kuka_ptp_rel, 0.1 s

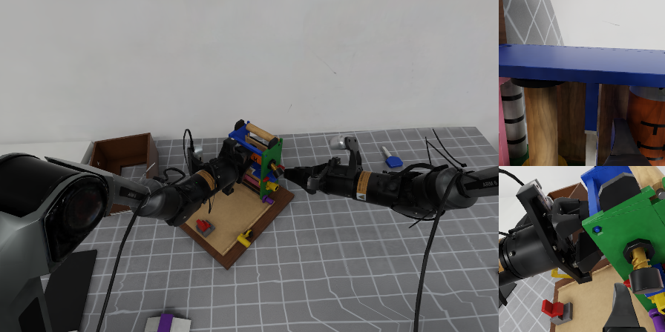R joints 15 112 -47 -55 -54 63, 385 -45 144, 47 83 -30, 59 -54 -59, 37. L joints -22 122 -52 24 -53 -104, 455 51 132, 74 -65 -19, 14 -12 98, 28. Camera 11 38 597, 66 2 -75, 0 -100 -3

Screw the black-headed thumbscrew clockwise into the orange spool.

R: PTP_REL {A1 1.07, A2 -1.04, A3 0.55, A4 2.14, A5 2.05, A6 -4.21}
R: GRIP(35.9)
L: GRIP(0.0)
